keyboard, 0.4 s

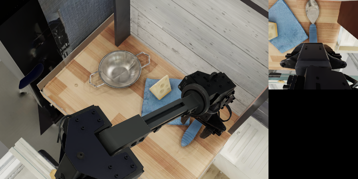R 125 713 208, -13 98 -14, 78 1 -63, 40. Camera 764, 0 93 37, 100 0 0

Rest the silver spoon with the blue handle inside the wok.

> d1 r1 x5
